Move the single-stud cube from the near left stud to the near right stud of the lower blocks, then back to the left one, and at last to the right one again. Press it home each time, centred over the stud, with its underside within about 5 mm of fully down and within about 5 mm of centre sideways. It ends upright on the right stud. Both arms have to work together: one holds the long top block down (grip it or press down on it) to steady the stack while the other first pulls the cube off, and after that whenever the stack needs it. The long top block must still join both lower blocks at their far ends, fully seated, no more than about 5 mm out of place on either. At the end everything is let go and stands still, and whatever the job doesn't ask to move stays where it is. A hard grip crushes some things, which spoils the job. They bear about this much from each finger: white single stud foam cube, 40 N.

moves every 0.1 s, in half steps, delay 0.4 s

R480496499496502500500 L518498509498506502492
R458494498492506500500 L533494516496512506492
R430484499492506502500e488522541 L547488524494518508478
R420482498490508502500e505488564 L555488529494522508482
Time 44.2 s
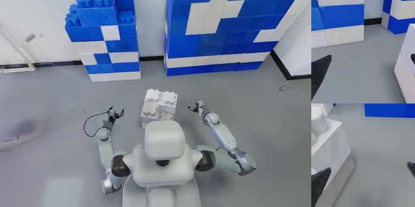C559 R585815436475559577595501530102e637768295 L420811429522526594597497478102e428804273

R430484499490506498500 L551488526496520508489
R430484497490504498500 L549492526494520510479
R424486498488506499500e494486582 L555492527494522510481
R418484498490506500500e486492587 L557486531494522510487
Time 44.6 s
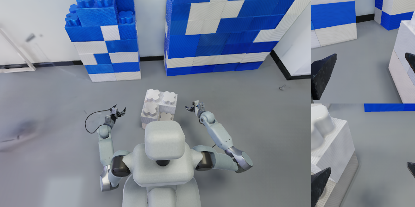C559 R575815436480564574597503523102e635770302 L429810434532531590594500467080e423803279

R446486501 L537494520496514506500e464482536
R444488499494502500500 L537492522496514506481e464480540
R438492497488508497500e458522574 L547498524492518508481
R416486498488506499500e448520588 L557488529494522510487
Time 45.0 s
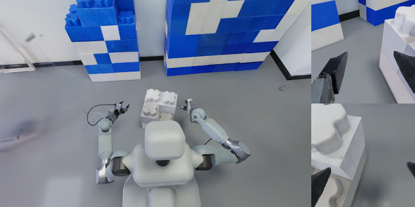C559 R562813435486571569599504516102e634769316 L440809439543538582588504453060e415800288

R448488504494504500500 L535494520496514506500
R450490504494506500500 L537496520496514506481
R442496499488510499500e452500574 L547500524494520508481
R416492498488506501500e446488588 L555492531494522510487e474466577
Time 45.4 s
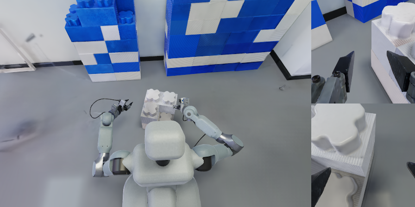C559 R549811434490576564599504512102e627772329 L449807443550543575581506442042e409797298

R456490504494504498500 L531496522496512508500e480472549
R452494502492504498500 L535498520496514506484
R442498499488510497500e454464576 L549502522492520508484
R420494498488508501500e463412600 L555496531494522510490
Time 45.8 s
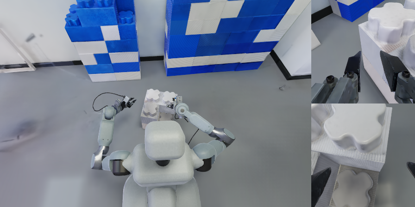C559 R537810433493581558600505506102e618773343 L459806448557549566573507432024e406793310

R460492506494506496500 L535494522496514506500
R460492508494506496500 L537500522496514506495
R440500499490508498500e455418572 L547504526494518508495
R430494503490508496500 L559500531492522508500
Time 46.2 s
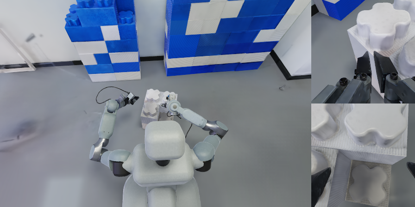C559 R525810432495586551600506500102e609767356 L467806452562555556563508423005e405787322

R460494506494504496500 L535500522496514506500
R462496506494506498500 L533502522496512506500
R446504499488510497500e438442543 L545510522492518508500
R432498501490508498500e424440544 L557504529494520508500
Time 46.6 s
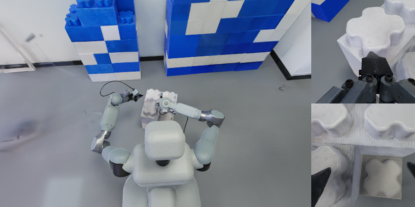C559 R513810431499589545600504494102e601753370 L477806456566560545552507415000e407782335

R459496510496506498500 L535502524496514506500
R470500507494506498500 L525506517496510506500e518466541
R466504500492506500500e457464518 L523508517496510506500e518466539
R464500500494506500500e459456518 L527504513496510504500
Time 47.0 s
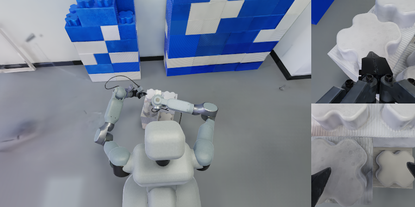C559 R502810430502592539599502489102e590744378 L486807460568565535542506409000e412776347

R480498507 L521504511496508504500
R482500505498504498500 L516506511498506504500
R484502501e478476507 L514504509498506502500
R484500501498502500500e480470507 L512504507498506502500
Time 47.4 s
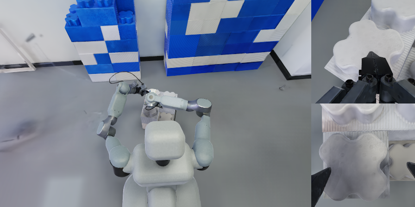C559 R495810430504594534599501485102e581738382 L492808463568568528534504406000e417770355

R488498505498502500500 L510502506
R488500503 L512502507498504502500
R486500501498502500500 L512502507498506502500e507476518
R490500500 L508500504e499478512
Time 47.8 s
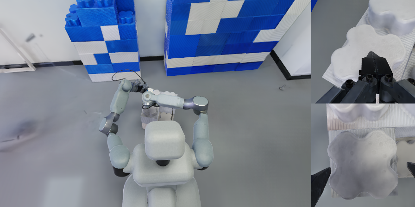C559 R491811430505595532599501484102e575734384 L494809465568569524530503405000e421767360

R496498500 L498502504
Re496490502 L496502502
Re496490502 L496500502
hold
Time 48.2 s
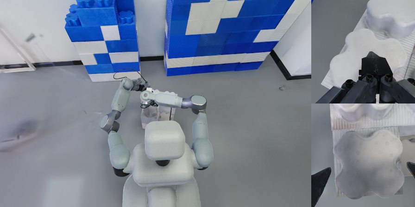C559 R489811430505595531598501482102e573732384 L497809466568570521527503404000e423764362

hold
hold
hold
R500508502 L500508502
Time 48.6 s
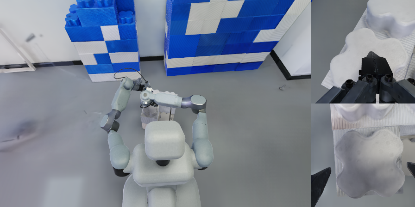C559 R489811430505595531598500482102e572732384 L497809466568570521527503404000e423763363

R502514502 L502516502
R504520502 L504522500
R504522500 L506524498
R506522500 L506524498
R506522500 L504522498
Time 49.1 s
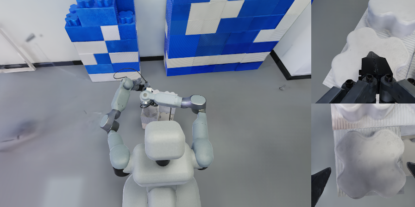C559 R489812431505595531598501482102e572732384 L496810466568570522528503404000e423763363

R506520500 L506522498500498502500
R506522500 L502518498
R504522500 L504514494
R504524500 L502510494
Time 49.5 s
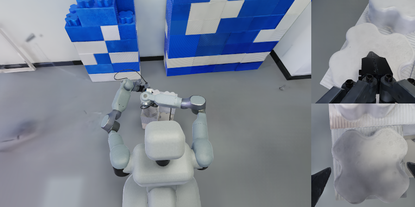C559 R489815431505595531598501483102e572733384 L497814466568570522527503404000e424764363

R504524500 L500510494e492496500
R502524498 L498512496e492494500
R502522498 L494514496
R500520498 L496514494
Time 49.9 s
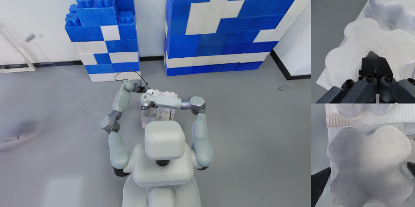C559 R489819431505595531598501482102e572735384 L497817466567571522528503404000e424765362

R502518498 L496516494
R500518498 L496516494
R500514500 L496516494
R500506498500500498478 L494518492
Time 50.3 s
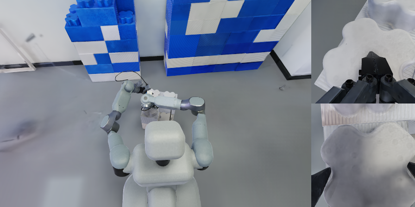C559 R489823431505595531598501482102e572737384 L497817466567570523528504404000e423765362

R502502498500498498478 L494520492
R500502498498498500483 L494520492
R502504498498500500489 L494520490
R502504498500500500489 L494520490
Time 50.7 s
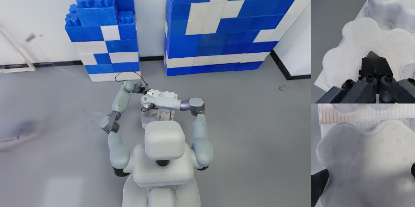C559 R489825431505595531598500482097e572738384 L497817466568570523528504404000e422765362

R502504498500500500489 L496520490
R500504496 L496520492
R500504498 L496520492
R502504498 L496520492
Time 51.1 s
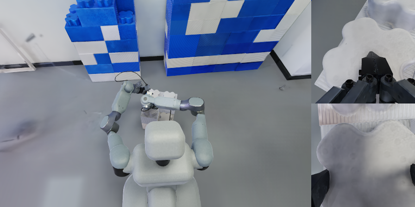C559 R489824431505595531598500482092e571738384 L497818466568570523528505404000e422765361

R502504498 L496520492
R500504498 L496520492
R500504498 L496520492
R500490496494498502490 L496520492
R500476494488500501490 L496520492
R498450492486500503490 L496520492
R494428494488500503491 L494520492
R496420504496502504492 L494522492
R502430502502502502492e510482500 L496520492
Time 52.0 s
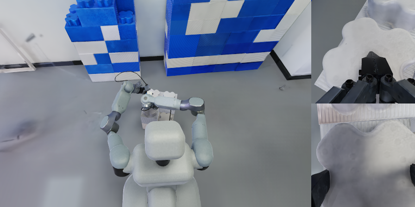C559 R490824430505596526598500482090e572736384 L497817466568570523528505404000e422765361

R528450493502500500493e536490496 L496520492
R555464487 L496520492
R549482490 L496520492
R547490490 L496520492
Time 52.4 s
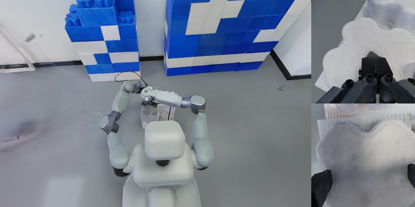C559 R490810428504598521598500482088e574732384 L497817466568570523528505404000e422765361

R559494487 L496520492
R575494488 L496520492
R545494490 L496520492
R542498492 L496520492
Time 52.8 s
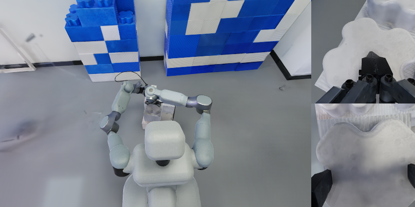C559 R498806426504598521598500482088e583731382 L497817466568570523528505404000e422765361

R551502490e551486480 L496520492
R556504493e553484479 L496520492
R544504492 L496520492
R528502495 L496520492
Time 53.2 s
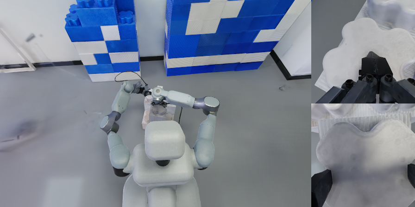C559 R510806424504598521598500482088e594730379 L497817466568570523528505404000e422765361

R522504497 L496520492
R520506497 L496520492
R522506497e521486489 L496520492
R520506497e516484491 L496520492
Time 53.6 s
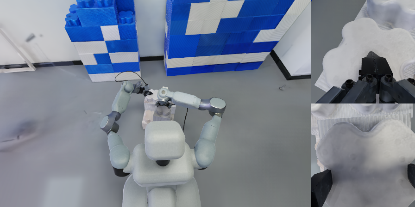C559 R519807423504598521598500481088e601728376 L497817466568570523528505404000e422765361

R518504499 L496520492
R516504499 L496520492
R516504499 L496520492
R514504499 L496520492
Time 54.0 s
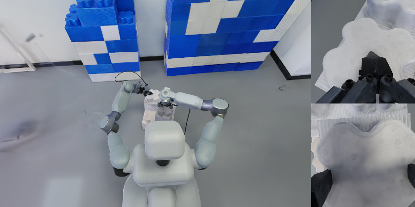C559 R523808422504598521598500482088e604728374 L497817466568570523528505404000e422765361

R510502498 L496520492
R506502498 L496520492
L496520492
L496520492
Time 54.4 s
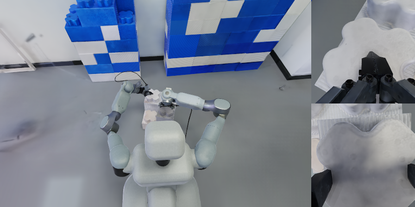C559 R525808422504598521598500482088e606727373 L497817466568570523528505404000e422765361

L496520492
L496520492
L496520492
L496520492
R502508494 L496520492
R504514490500498498490 L496520492
R504538490 L496520492
R500552496 L496520492
R500542494 L496520492
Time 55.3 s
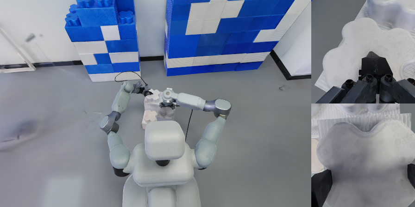C559 R526809422504598522598500482088e607727373 L497817466568570523528505404000e422765361

R500534498 L496520492
R498532500 L496520492
R500530498 L496520492
R498522498 L496520492
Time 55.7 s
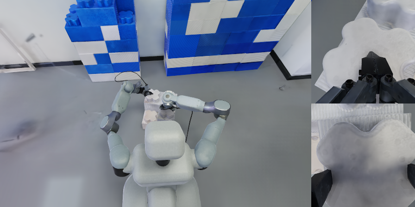C559 R527817421505598522599499483087e607730372 L497817466568570523528505404000e422765361

R498520498 L496520492
R498518498 L496520492
R498512498 L496520492
R500510502 L496520492
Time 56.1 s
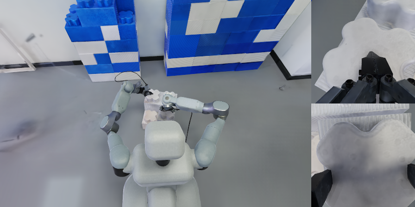C559 R527822421504597522599499483087e607732372 L497817466568570523528505404000e422765361

R502512506 L496520492
R504514508 L496520492
R504514506 L496520492
R502512502 L496520492
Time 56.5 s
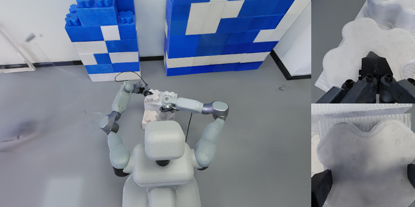C559 R527824421505597522598499483087e607733372 L497817466568570523528505404000e422765361

R500510498 L496520492
R500510498 L496520492
R500510496 L496520492
R502510496 L496520492
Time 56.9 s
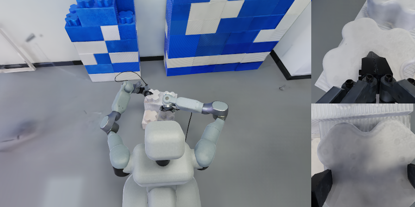C559 R527824423504597522599500483087e606734372 L497817466568570523528505404000e422765361

R502510496 L496520492
R500510496 L496520492
R500510496 L496520492
R500490496 L496520492
R500470496 L496520492
R498446490 L496520492
R496430490 L496520492
R492428492 L496520492
R490432494 L496520492
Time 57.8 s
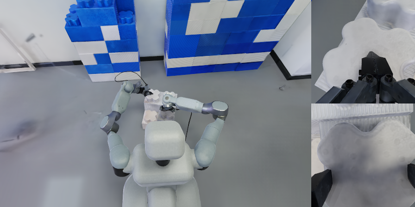C559 R527823422505598521599499483087e607732373 L497817466568570523528505404000e422765361

R464448500 L496520492
R439464509 L496520492
R448480506 L496520492
R451486510500498502490 L496520492
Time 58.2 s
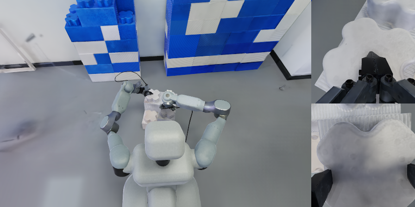C559 R526810420505598521599499483087e606728373 L497817466568570523528505404000e422765361

R439492513 L496520492
R423492514 L496520492
R451492510 L496520492
R455498512 L496520492
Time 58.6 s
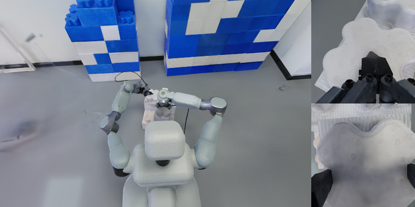C559 R517806421504598521599499483087e598726377 L497818466568570523528505404000e422765361

R449502514 L496520492
R441502509 L496520492
R455504510 L496520492
R472502507 L496520492
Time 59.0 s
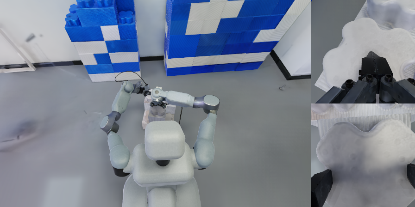C559 R505805423504598521599500484087e588726381 L497818466568570523528505404000e422765361

R478504505 L496520492
R478506505 L496520492
R478506505e478518503 L496520492
R484506505e482518501 L496520492
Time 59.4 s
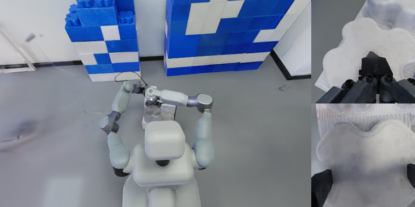C559 R496806425504598521599500484087e580727383 L497818466568570523528505404000e422765361

R484504501 L496520492
R484502501 L496520492
R482502503500498500490 L496520492
R484502503 L496520492
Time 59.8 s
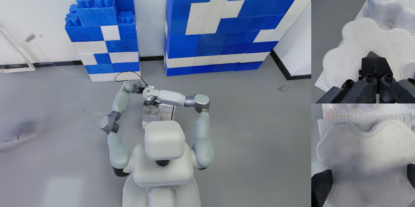C559 R492808426504598521599500484087e576728384 L497818466568570523528505404000e422765361

R492502502 L496520492
L496520492
L496520492
L496520492
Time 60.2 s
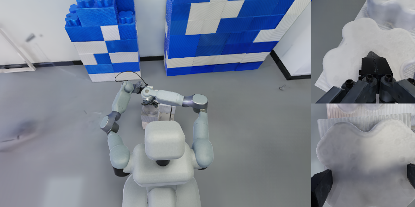C559 R489808426504598521599500485087e574729384 L497818466568570523528505404000e422765361

L496520492
L496520492
L496520492
L496520492
R498506502500502498490 L496520492
R500512502500506498490 L496520492
R502536498 L496520492
R504552496 L496520492
R502542492 L496520492
R500534496e496530496 L496520492
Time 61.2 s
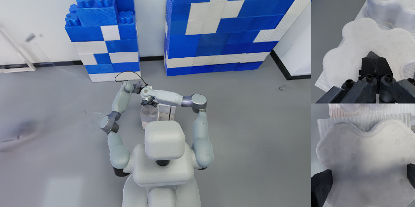C559 R489809427504598521599499483087e573730384 L497818466568570523528505404000e422765361

R500532498e496532496 L496520492
R500530496 L496520492
R500522498 L496520492
R500520498 L496520492
